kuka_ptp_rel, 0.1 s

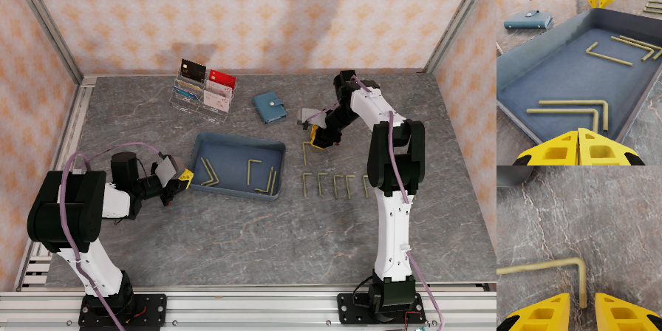R joints 5 137 112 -59 -26 -78, 474 -191 24, 4 44 -89, 99 -11 -1, 18. L joints 3 102 27 38 53 34, 336 169 55, 47 -80 -36, -87 -49 -6, 0. Camera -149 9 952, 50 0 -87, -1 -100 0

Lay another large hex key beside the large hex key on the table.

R: PTP_REL {A1 2.19, A2 -1.46, A3 0.89, A4 -0.64, A5 2.73, A6 10.96}
R: GRIP(25.5)
